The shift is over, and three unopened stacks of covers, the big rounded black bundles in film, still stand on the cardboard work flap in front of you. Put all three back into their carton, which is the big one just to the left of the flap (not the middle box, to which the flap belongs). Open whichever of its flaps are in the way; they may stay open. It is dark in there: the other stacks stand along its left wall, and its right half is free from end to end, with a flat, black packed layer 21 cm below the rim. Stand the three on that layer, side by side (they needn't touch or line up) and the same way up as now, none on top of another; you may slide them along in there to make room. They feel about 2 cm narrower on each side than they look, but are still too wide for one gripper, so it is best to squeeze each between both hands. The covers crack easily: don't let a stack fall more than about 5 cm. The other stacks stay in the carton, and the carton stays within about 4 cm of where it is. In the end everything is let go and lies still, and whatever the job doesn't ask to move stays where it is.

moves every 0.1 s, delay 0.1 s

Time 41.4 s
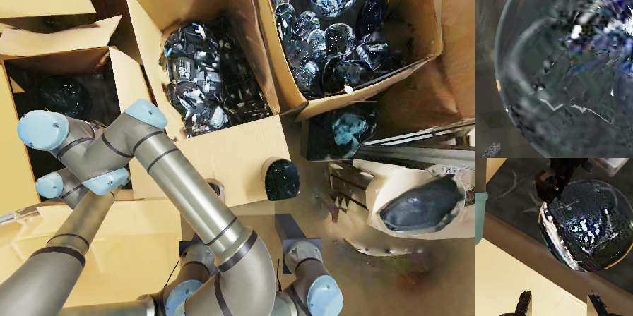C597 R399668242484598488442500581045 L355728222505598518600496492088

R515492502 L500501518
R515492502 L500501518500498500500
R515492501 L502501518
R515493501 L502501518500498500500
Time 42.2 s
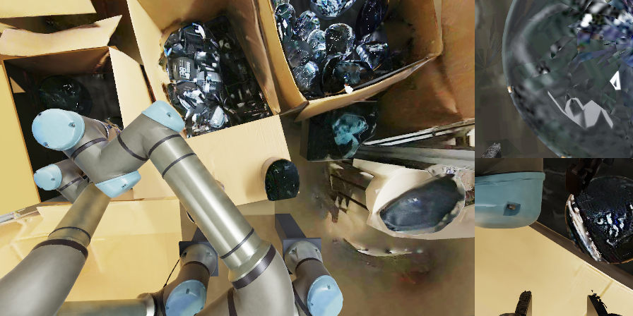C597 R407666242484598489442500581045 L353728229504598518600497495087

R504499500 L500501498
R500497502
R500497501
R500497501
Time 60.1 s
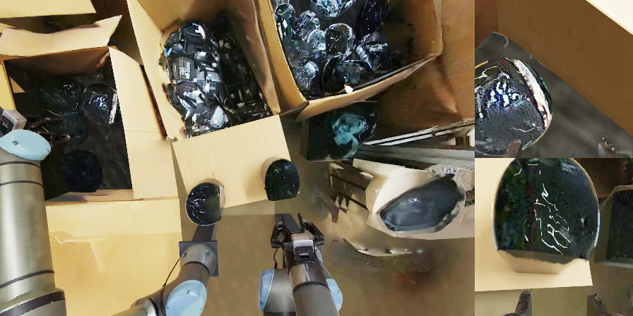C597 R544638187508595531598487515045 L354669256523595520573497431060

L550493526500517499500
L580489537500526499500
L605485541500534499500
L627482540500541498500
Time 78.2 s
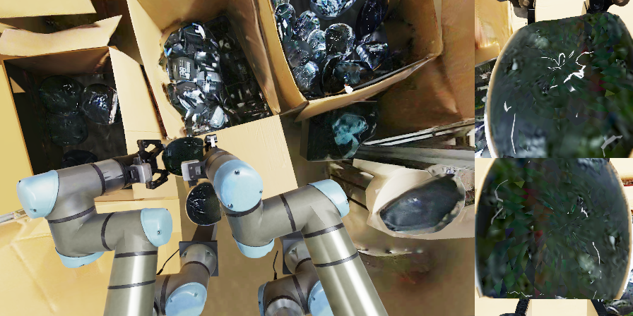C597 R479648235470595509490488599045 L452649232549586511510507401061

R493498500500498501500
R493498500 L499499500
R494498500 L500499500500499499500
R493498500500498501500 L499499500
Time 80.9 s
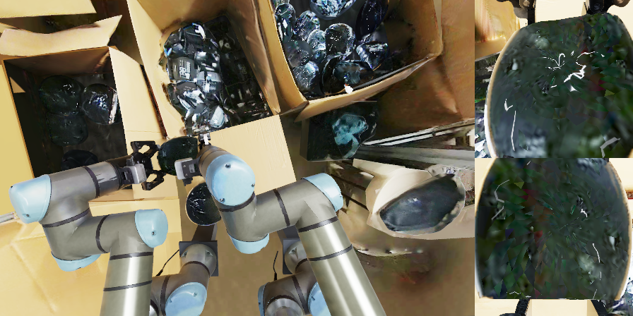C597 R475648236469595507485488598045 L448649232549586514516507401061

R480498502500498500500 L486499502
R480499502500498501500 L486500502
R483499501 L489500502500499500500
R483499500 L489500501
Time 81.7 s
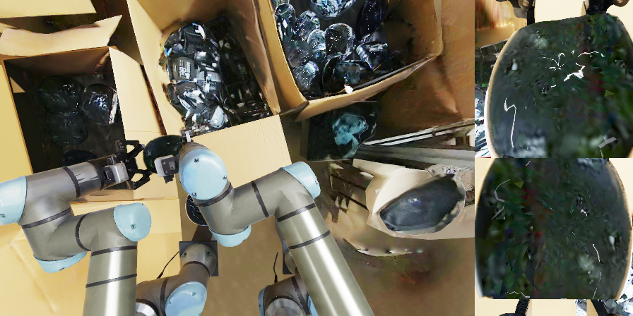C597 R463649238469595506482488598045 L437649233548586515519507402061

R480498501 L486500502
R480498501 L486500502
R480498501500498500500 L486500502500499499500
R485499500 L491500502
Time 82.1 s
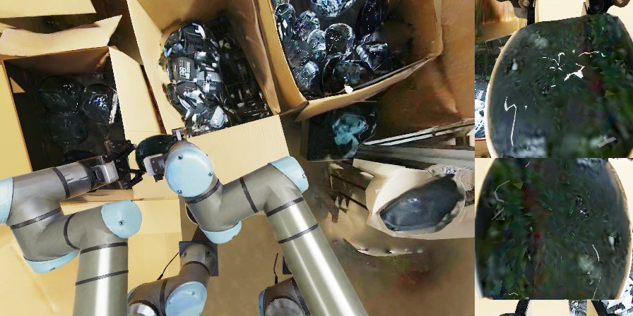C597 R457649239469595505480488597045 L431649233548586516521507402061

R485499500 L491500501
R484499500501498501500 L490500501
R480498501 L486500502501499499500
R480498501 L486500502
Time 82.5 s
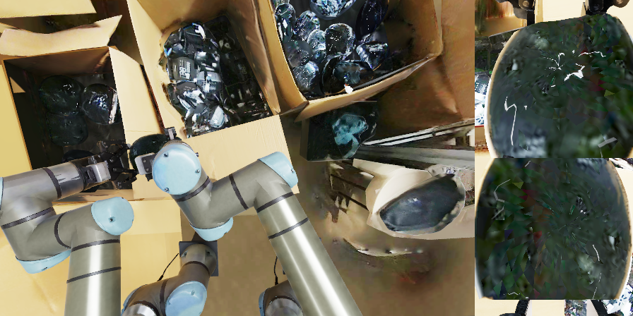C597 R453649239469595505479488597045 L426649233548586517522507403061

R480498501500498501500 L486500502500498499500
R480498501 L486500502
R480499501 L486500502
R480498501500498501500 L485500502500499500500
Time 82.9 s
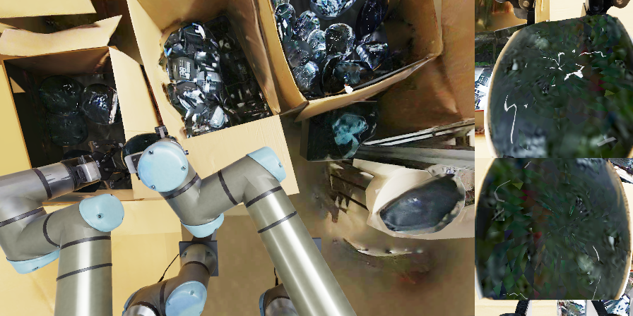C597 R447649240469595505477488597045 L421649234548586518524507403061

R485499500 L491500502
R485498500 L491501502
R483498500500498500500 L489501502500499499500
R479498500 L486500502
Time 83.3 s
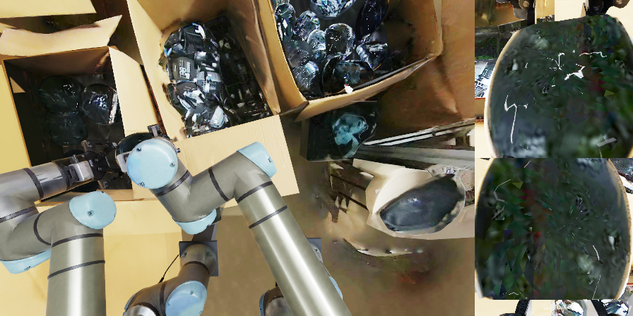C597 R442649241469595504476488596045 L416650234547586518525507403061

R480498500 L486500501500498499500
R480499500500498501500 L486500502
R480498501 L486501502
R480498501 L486501502500499499500
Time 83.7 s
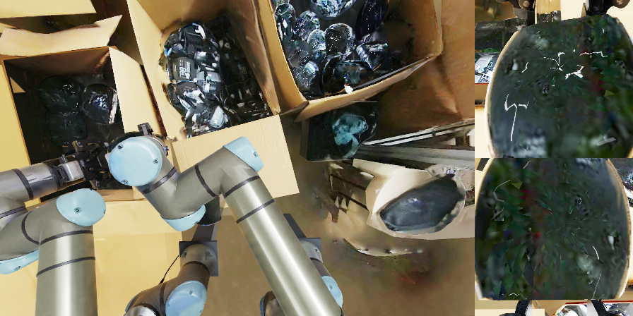C597 R436649242469595504474488596045 L410650234547586519527507404061

R480498500500498501500 L486500502
R485498499 L491500501
R485499500 L491500502
R484499500500498500500 L490501501500499499500
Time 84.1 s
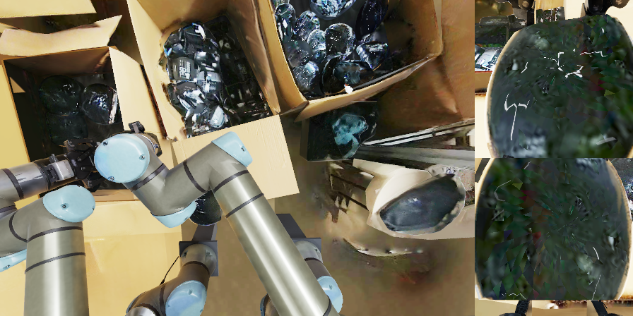C597 R431649242469595503473488595045 L405650235547586520528507404061

R479499500 L486501502
R480498500500498501500 L486501502500498499500
R480498500500498501500 L486500502
R480498500 L486501502
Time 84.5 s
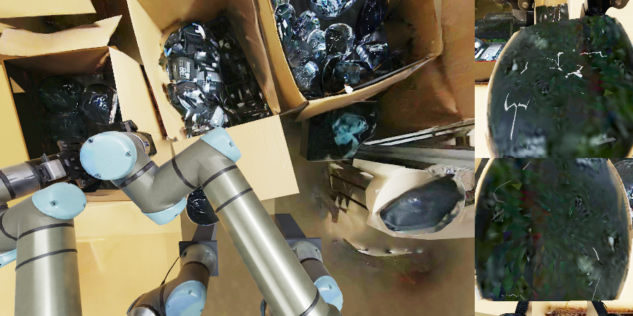C597 R426649243469595502471488595045 L400650235546586521530507405061

R479499500500498500500 L486501502500499500500
R480499500501498501500 L486501502
R485498499 L491500501
R485498499 L491501501500499499500
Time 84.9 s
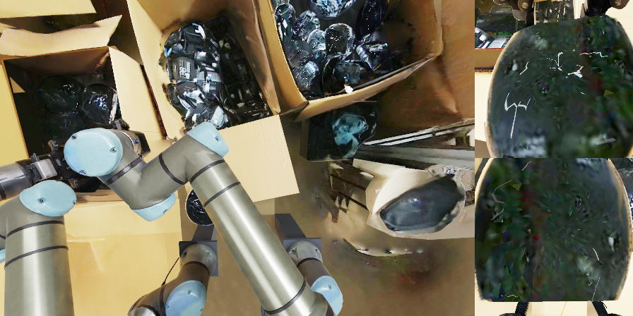C597 R420650244469595502470488595045 L394650235546586521531507405061

R483498500500498501500 L489501502
R479498500 L485501502
R480498500 L486500502500499499500
R480498499500498500500 L486501502
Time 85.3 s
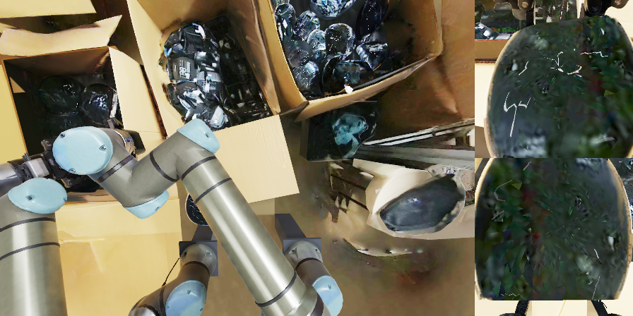C597 R415650245468595502468488594045 L390650236546586522532507406061

R480499500 L486501502500498499500
R480499500500497500500 L486501502
R480499499 L486501502
R485498499 L491501502
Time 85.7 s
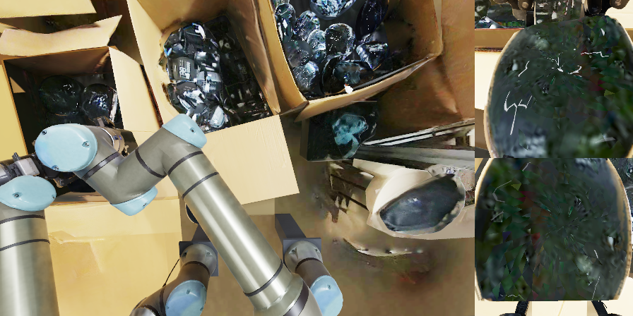C597 R409650245469595501467488593045 L384650236545586523534507406061

R485498499 L491501502500499499500
R483498499500498501500 L490501501
R479498499 L486501502500498499500
R480499499 L486501502
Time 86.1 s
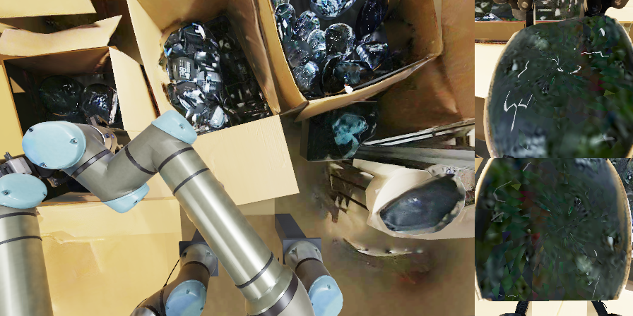C597 R404650246469595501465488593045 L379650236545586524535507407061

R480499499500498501500 L486501502
R480499499 L486501502500499500500
R480498499 L486501502
R479498499500498501500 L485501502500498500500
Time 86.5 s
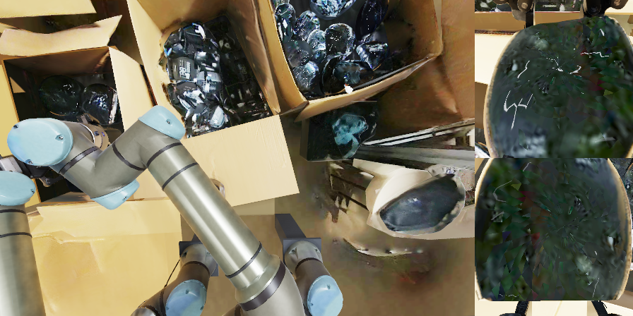C597 R399650247469595500464488593045 L374650237544586524537507407061

R485498498 L490501501
R485500498 L491502501
R484500498500498500500 L490503502
R480501499 L486504502500499499500
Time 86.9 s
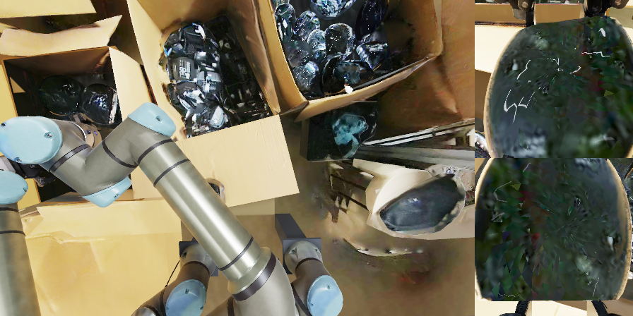C597 R394650247468595500463488592045 L369651237544586525538507408061

R480501499500497500500 L486504502
R480502499 L486504502500498499500
R480501499 L486503502
R480502498500498501500 L486504502
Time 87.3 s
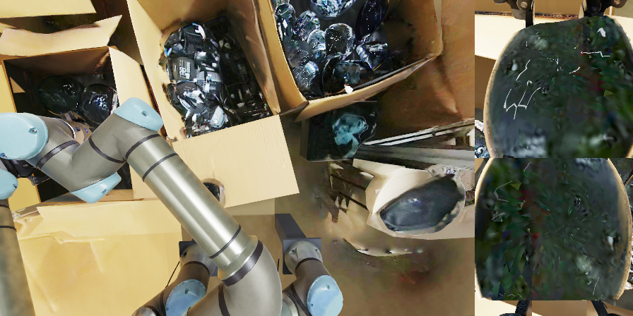C597 R388651248469595499461488591045 L363652237544586526540507409061

R480501498 L486504502500499499500
R485501498 L491503502
R486502498 L492505501
R486505498500498501500 L492507502
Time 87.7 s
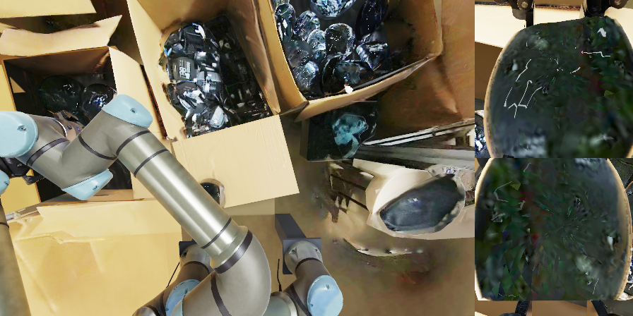C597 R383652249469595499460488591045 L359653237543586526541507409061

R483507498 L489510502500499499500
R483507498 L489510502
R482508498500498500500 L488510502500498499500
R482507498 L488510502
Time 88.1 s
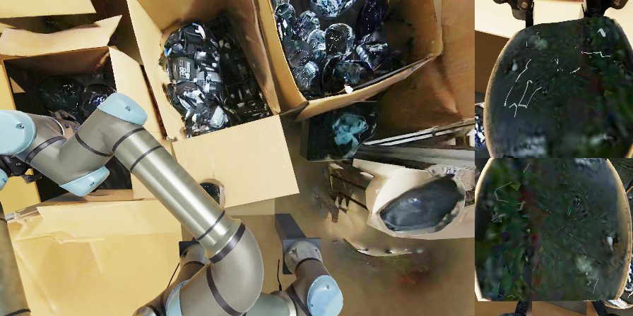C597 R379655249468595499459488590045 L354656238543586527542507410061

R482508498 L488510502
R483508498500498501500 L489510502500499500500
R488504497 L493507502
R490506497 L495509501
